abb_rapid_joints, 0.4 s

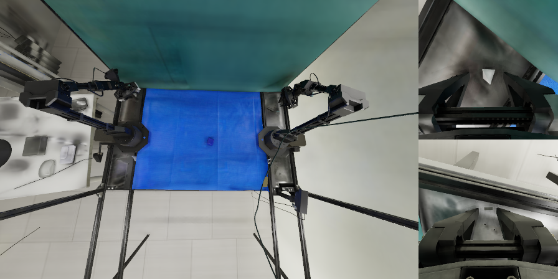R joints -110 6 39 0 44 57, 287 -565 16, 0 0 -100, -97 -25 0, 25. L joints 97 -1 53 -1 17 -26, 307 504 17, 34 5 -94, 53 -83 15, 48. Camera -163 2 786, 21 -4 -98, 2 -100 5
T_ROB_R: MoveAbsJ [-109.5,6.4,39.4,-0.1,43.8,56.7], vmax, fine, tool0;
T_ROB_R: g_MoveTo 24.5;
T_ROB_L: MoveAbsJ [96.5,-0.8,53.3,-0.7,17.5,-26.2], vmax, fine, tool0;
T_ROB_L: g_MoveTo 48.2;

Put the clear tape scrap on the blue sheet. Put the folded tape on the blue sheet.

T_ROB_R: MoveAbsJ [-109.8,6.7,39.9,-0.5,42.6,56.7], vmax, fine, tool0;
T_ROB_R: g_MoveTo 24.2;
T_ROB_L: MoveAbsJ [96.2,-0.6,53.1,-0.8,17.1,-26.0], vmax, fine, tool0;
T_ROB_L: g_MoveTo 47.5;
